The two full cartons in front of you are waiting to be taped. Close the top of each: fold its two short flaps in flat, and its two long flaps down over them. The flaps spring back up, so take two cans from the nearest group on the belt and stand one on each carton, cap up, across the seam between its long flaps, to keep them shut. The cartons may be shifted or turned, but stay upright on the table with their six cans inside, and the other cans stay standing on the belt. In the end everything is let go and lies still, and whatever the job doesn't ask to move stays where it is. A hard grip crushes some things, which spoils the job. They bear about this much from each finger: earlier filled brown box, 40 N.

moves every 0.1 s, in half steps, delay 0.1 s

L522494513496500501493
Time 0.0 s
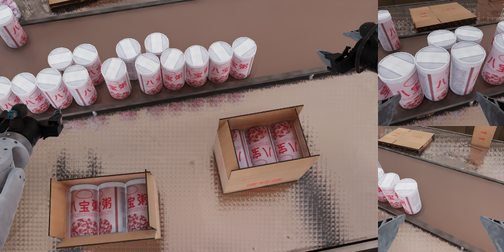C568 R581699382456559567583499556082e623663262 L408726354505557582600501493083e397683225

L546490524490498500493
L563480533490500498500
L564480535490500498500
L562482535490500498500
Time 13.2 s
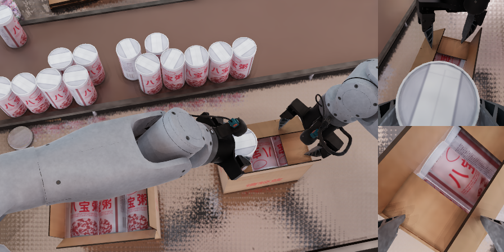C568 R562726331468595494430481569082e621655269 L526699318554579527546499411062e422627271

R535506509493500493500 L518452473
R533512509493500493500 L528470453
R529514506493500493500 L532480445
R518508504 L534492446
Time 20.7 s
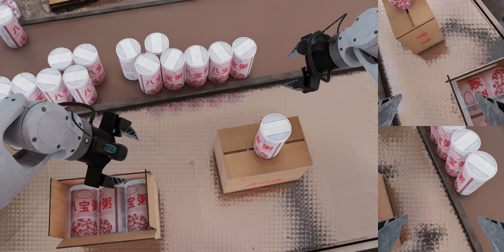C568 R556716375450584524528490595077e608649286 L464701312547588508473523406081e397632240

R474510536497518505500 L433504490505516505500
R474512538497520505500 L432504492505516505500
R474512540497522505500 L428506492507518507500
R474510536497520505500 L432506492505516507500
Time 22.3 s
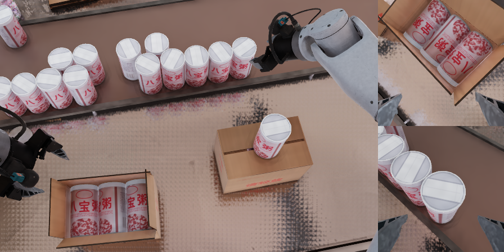C568 R543726394454579541565499576077e596657295 L427705306537593502438526426081e392638228

R495510503 L484500499502504502500
R496510501500504502500 L486498499
R496506501 L492498500
R498504498 L496500499
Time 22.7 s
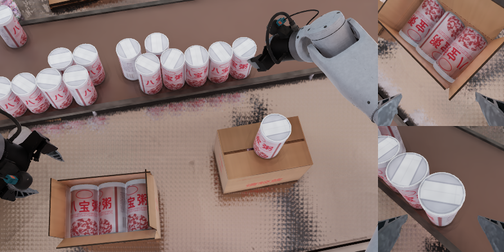C568 R542727395454578542567500574077e595658296 L425705306537593502437526427081e393637227

hold
hold
R487524512
R477540522
R470544518
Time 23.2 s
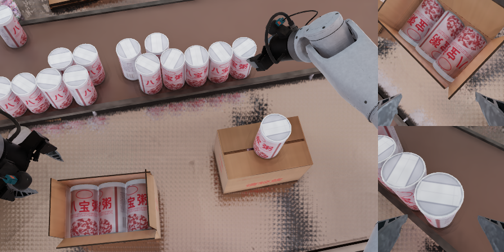C568 R541730397455578543568500573077e593660297 L425705306537593502437526427081e393637227

R480528508
R486522507
R486522509
R484524509
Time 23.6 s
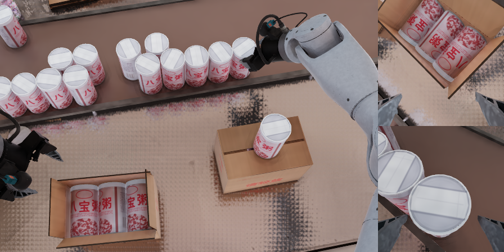C568 R538735400454578542568500573077e587663300 L424705305536593502437526427081e393637227

R485522505
R489518506
R491516504
R491514504
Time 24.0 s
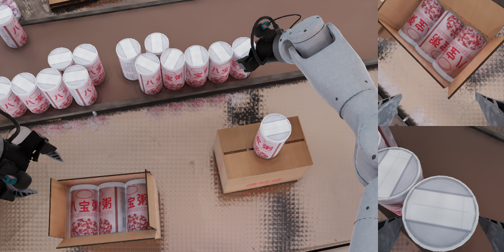C568 R536738401454578542568500573077e582665301 L424705305536593502437526427081e393637227

R491514504
R491512502
R494508501
R496504499
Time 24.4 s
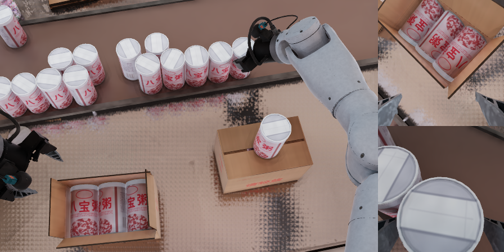C568 R535740402454578542568500574077e579666302 L424705305536593502437526427081e393637227

hold
hold
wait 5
R500502500500500500460
R500500500500500500460
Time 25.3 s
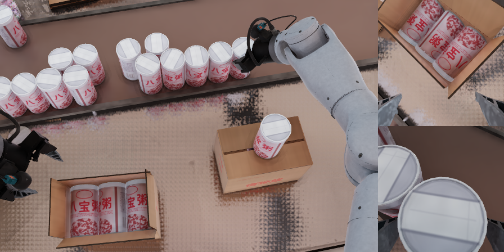C568 R535741402454578542568500574063e579667302 L424705305536593502437526427081e393637227

R500500500500500498460
R502500500500500498460
R502500500498500500460
R502464500
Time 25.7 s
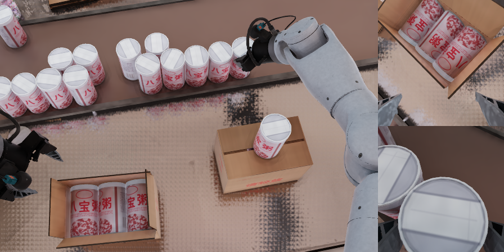C568 R535740402454579542567500574063e580665302 L424705305536593502437526427081e393637227

R500426500
R500394502504492503490
R504384503505484503490
R508386502504478501490
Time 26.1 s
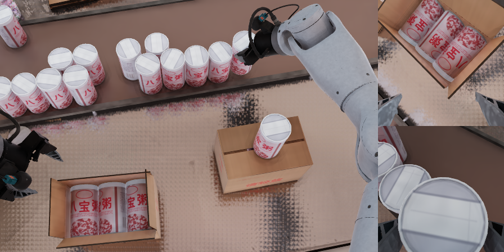C568 R534726400452580537563501578063e582659302 L424705305536593502437526427081e393637227

R506388499502474500490
R498390489504472501490
R490394480504470501490
R481414462504468503490
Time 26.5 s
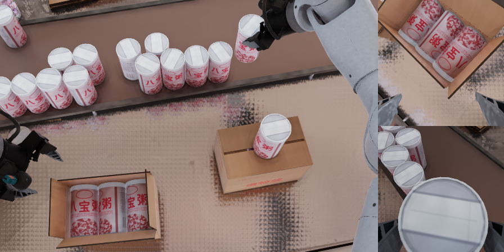C568 R534707395446580526544502590063e583650302 L424705305536593502437526427081e393637227

R479432455504472503490
R473456441502474502490
R473470441502478500490
R472478439502478500490
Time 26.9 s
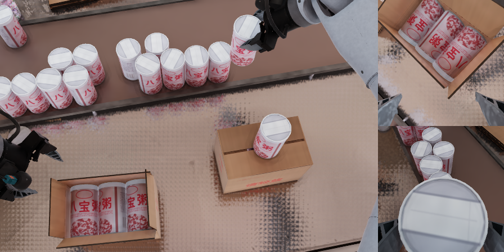C568 R529699384442580515526501596063e587644300 L424705305536593502437526427081e393637227

R472480439502478502490
R472482439502480502490
R472482437502480502490
R470482437502478502490
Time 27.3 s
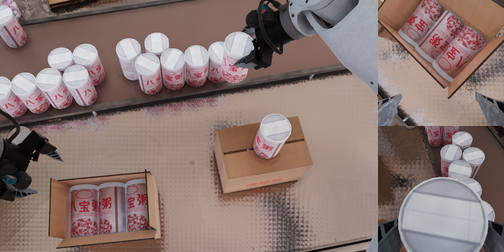C568 R523697371440580506511501599063e593642296 L424705305536593502437526427081e393637227

R470482437502478502490
R468482436502478502490
R468480436502478502490
R470480439502480502490
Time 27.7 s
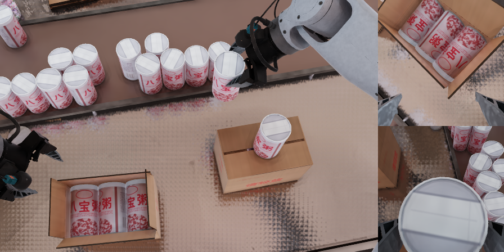C568 R517696357439579497496501600063e597641294 L424705305536593502437526427081e393637227

R470482439502480502490e512504492
R468482436502478502490e509504494
R466484434500478502490
R468486436500478500490
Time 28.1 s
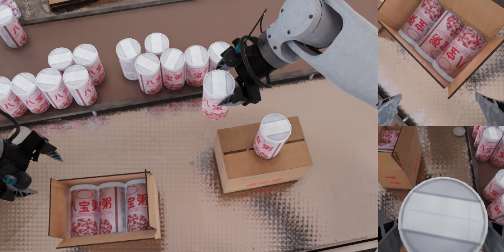C568 R511694344440579488481501598063e599641293 L424705305536593502437526427081e393637227

R468482438502478502490
R468482436502478502490
R466484434502478502490
R468484436502478502490
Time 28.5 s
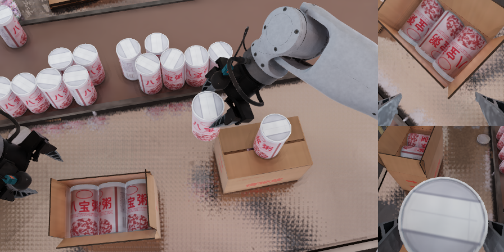C568 R505693331443579479466501594063e598640293 L424705305536593502437526427081e393637227

R468484436500478502490
R466484434500478500490
R465484434502478500490
R465484434502478502490
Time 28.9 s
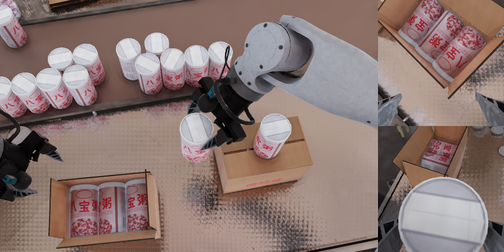C568 R499691318447579470452501588063e597639293 L424705305536593502437526427081e393637227

R466484434500478502490
R469486441500480502490
R479488461502486500490
R484490468502488500490
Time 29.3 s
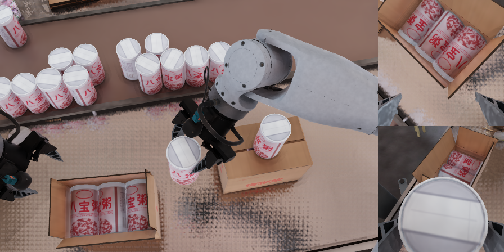C568 R493690306451579464442501581063e594637295 L424705305536593502437526427081e393637227

R482488470502488502490
R482490470500490502490
R485490474500492502490
R488492479500494500490
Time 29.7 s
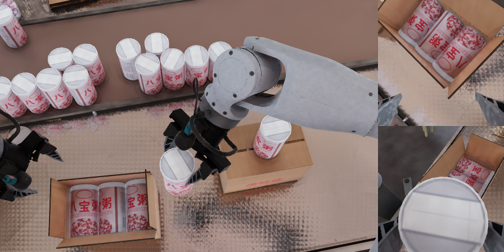C568 R491689301453579461437501577063e592637296 L424705305536593502437526427081e393637227

R491492484500494500490
R491492486502494502490
R491490486
R491490486500494502490
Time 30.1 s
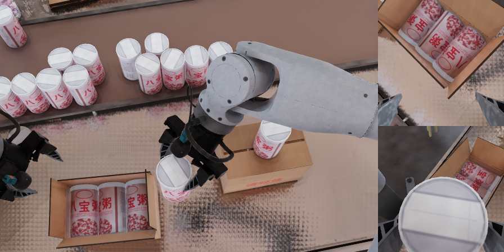C568 R489689298454579459434500575063e591636296 L424705305536593502437526427081e393637227

R492492488
R493492493
R496494497e496488499
R496494499
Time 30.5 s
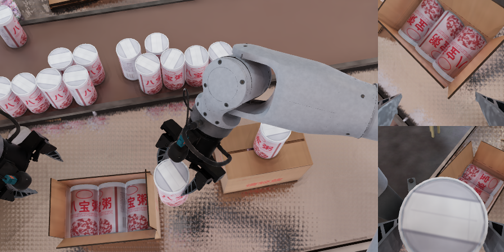C568 R489689296455579458433501574063e590636297 L424705305536593502437526427081e393637227

R498494502
R498494500
R498494500
R498494500
R500496500
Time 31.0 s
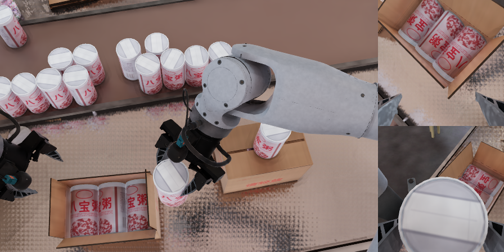C568 R488688296455579458433500574063e590635296 L424705305536593502437526427081e393637227

hold
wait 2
R500530500 L498528502500502502500
R502560500 L497558504
R505552497 L500548498
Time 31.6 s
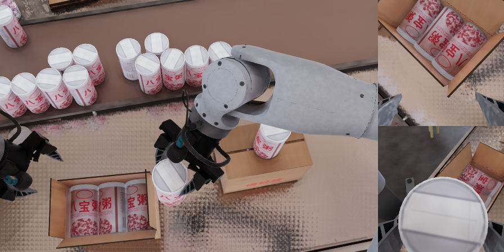C568 R488693297454579459432499574063e590636297 L424710306535593503436526428081e393638228

R495542495 L509540498
R484546499 L518544504
R478540496 L539538500
R473524494 L555522501
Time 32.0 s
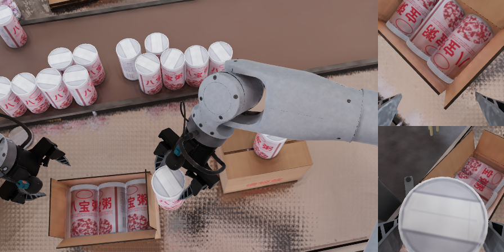C568 R486701296454579458433500574063e588639299 L427718306536593502437526427081e393638231

R467518493 L561516502
R467518489 L560516504
R463522480 L553522503
R459526473 L542524502
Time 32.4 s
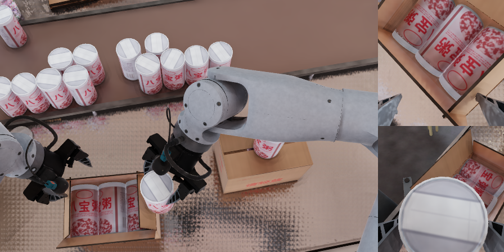C568 R479704295454579459433499574063e582641301 L438722307536593502436526427081e394637235

R467526473 L528524502
R477526475 L518522500
R488518481 L510516490
R495512487 L508512479
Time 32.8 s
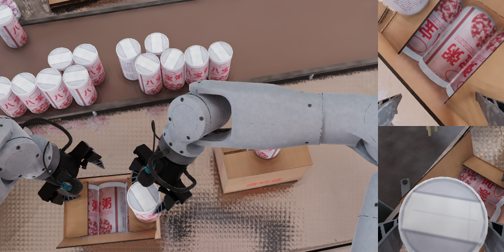C568 R473708290454579459433500574063e578643303 L442726307535594502436526428081e394638236

R497506493 L508506463
R498504498 L508502453
R500504498 L504498448
R502504498 L500498449
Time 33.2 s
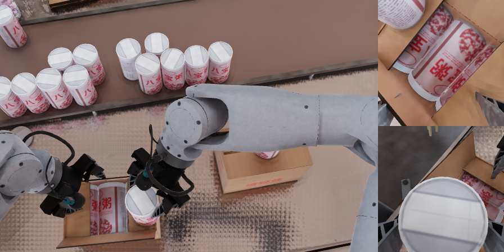C568 R473709290454579458432500574063e577643303 L443727298535594501436525428081e392640230

R501480496 L485498464498500500500
R502456492 L470498478493500503500
R498436489 L453498490493500507500
R497430487 L445500497493500507500
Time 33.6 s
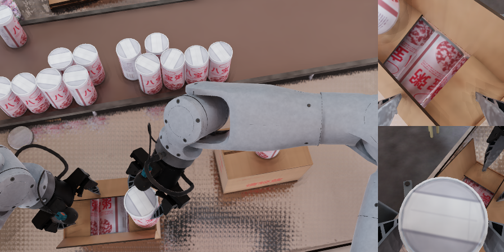C568 R473702288455579458433501574063e578640303 L438726293533594498434521428082e391643224

R495434487 L449500500494498507500
R491456465e500494498 L455506499494498507500e498508500
R489476443e498504502 L458510498493500505500
R488484426 L460514496493498505500
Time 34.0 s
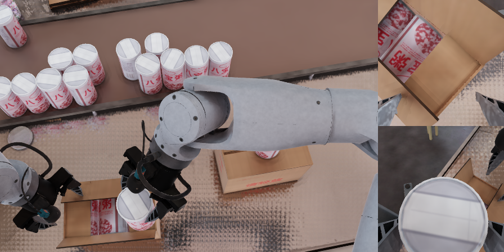C568 R471692281454579459433500574063e578637302 L428727292529595493434515427082e391644224

R494490450 L472510498495498505500
R490500449 L488504500
R486506440 L496502499
R485508423
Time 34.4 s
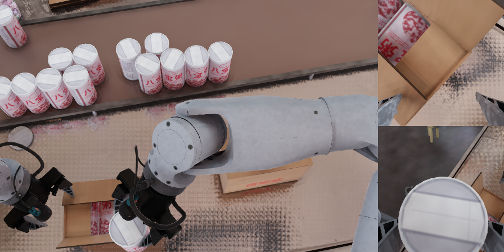C568 R469691270454579459433500575063e576638303 L425728292527596492434513426082e391644225

R490506449
R489528465
R479552471
R487544473
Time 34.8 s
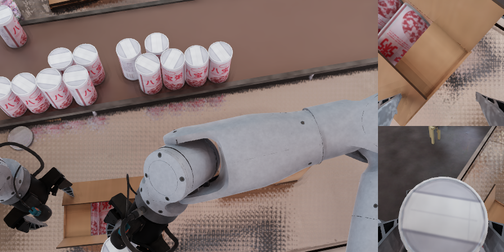C568 R465696262454579459433499574063e572640304 L424728292527596492434512426082e391644225

R485528511
R477520551e481494502
R472514570e479490502 Le502488502
R474506570 Le502486502
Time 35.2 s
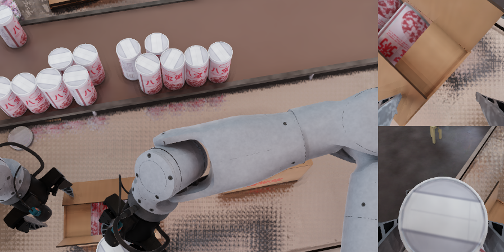C568 R461700268455578457432501573063e567642305 L424729291527596491434512426082e391643225

R477504561
R477502561
R476500567
R477500563
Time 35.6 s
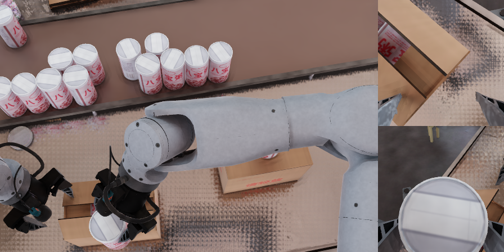C568 R457701281455578457432501573063e563641305 L424728292527596491434512426082e391642225

R476506556
R476510550
R480510539
R487520522
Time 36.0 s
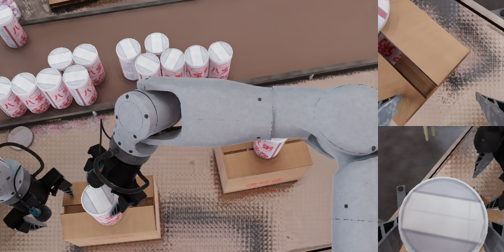C568 R452701291454579458433500574063e558641306 L424728292527596491434512426082e391642225

R493528513
R496530509
R497524504
R500520502 Le502488502
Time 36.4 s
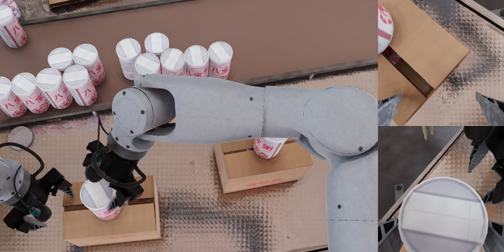C568 R451706293454579458433500574063e556643306 L424728292527596491434512426082e391642225

R500520500 Le502486502
R500518500
R502518500
R502518500
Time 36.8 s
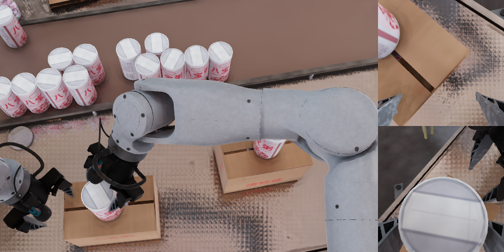C568 R451709293454579458432500574063e556644306 L424728292527596492434512426082e392641226

R502516500
R500510500
R500506500
R502504500
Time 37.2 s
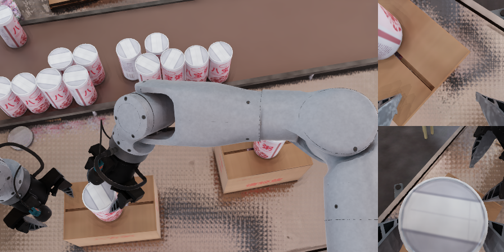C568 R451710293454579458433500574063e556645306 L424728292527596491434512426082e392640226

R502504500
R502506500
R500504502
R500504502
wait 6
R502502500500500498521
R502502500500500498521
